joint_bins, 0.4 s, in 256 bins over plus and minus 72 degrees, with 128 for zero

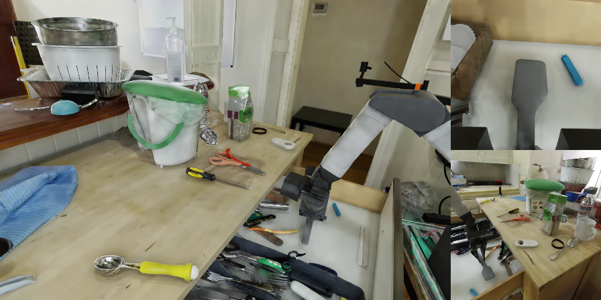R joints -13 143 74 -16 48 82, 359 -185 -154, -10 -75 -66, -99 14 0, 19. Camera 473 536 412, 22 -87 -44, -96 -27 4

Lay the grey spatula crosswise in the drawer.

128 132 129 130 128 128 0
